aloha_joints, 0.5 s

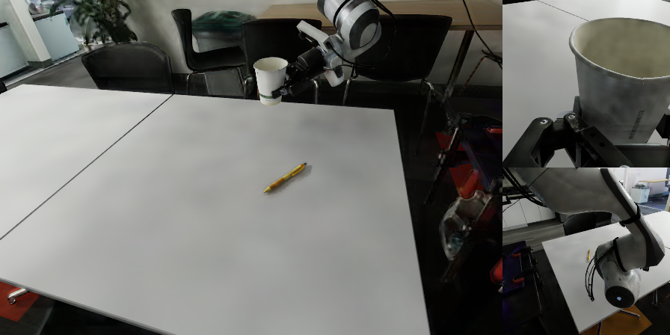R joints -56 60 19 -94 80 125 22, 640 -271 99, 77 55 -33, 61 -79 11, 67. Camera 460 494 427, 25 -75 -61, -96 -26 -7
[-0.981, 1.054, 0.333, -1.640, 1.397, 2.189, 0.387, 0.76]

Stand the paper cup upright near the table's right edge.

[-0.949, 1.227, 0.318, -1.475, 1.393, 2.177, 0.486, 0.76]
